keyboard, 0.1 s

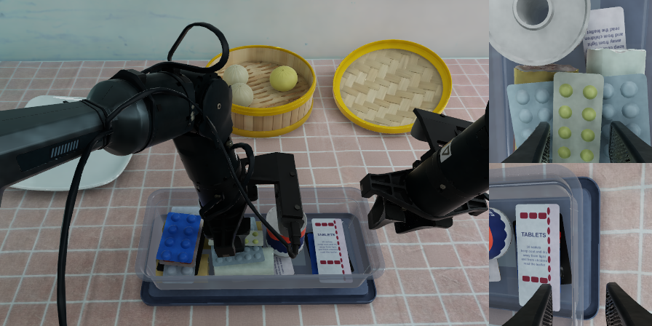R 181 419 300, -25 95 20, 97 26 1, 30. L -10 455 305, 17 99 0, 1 0 -100, 33. Camera 526, 0 73 69, 100 0 0

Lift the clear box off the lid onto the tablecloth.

L> a11 r9 s1 k1 q5 x1
